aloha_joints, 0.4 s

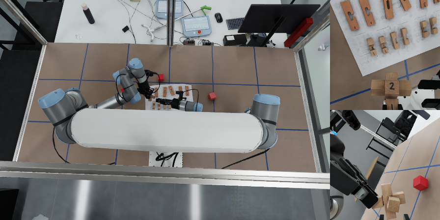R joints 16 -60 91 -3 88 72, 333 68 258, 27 93 -25, 41 -35 -84, 31. L joints -43 -127 -116 -63 -141 -41, 349 143 285, -34 -19 -92, -23 -93 28, 18. Camera -181 -4 1635, 30 1 -95, 3 -100 -1
[-0.753, -2.215, -2.029, -1.108, -2.468, -0.718, 0.21, 0.283, -1.049, 1.596, -0.059, 1.530, 1.248, 0.35]

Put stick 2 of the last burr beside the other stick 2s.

[-0.753, -2.215, -2.029, -1.108, -2.468, -0.718, 0.00, 0.331, -1.017, 1.582, -0.103, 1.603, 1.403, 0.34]
